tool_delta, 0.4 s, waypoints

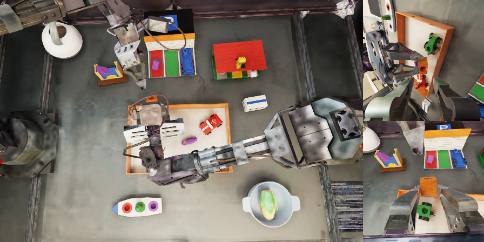R -91 625 185, -15 48 86, 99 4 15, 30. L -113 579 239, 33 72 -61, -15 68 72, 32. Camera 725, -2 98 22, 100 2 0

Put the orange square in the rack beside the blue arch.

R502500499500500501489 L503500516502502500501
